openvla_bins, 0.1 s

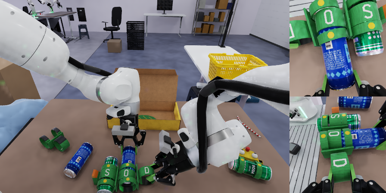R 22 279 590, -79 51 34, 2 -54 84, 34. L -65 231 683, -1 98 19, -100 -2 2, 54. Camera 595, 1 -84 -54

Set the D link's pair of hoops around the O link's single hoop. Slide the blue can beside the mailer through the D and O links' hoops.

128 127 131 128 129 128 0 127 127 130 128 127 127 38
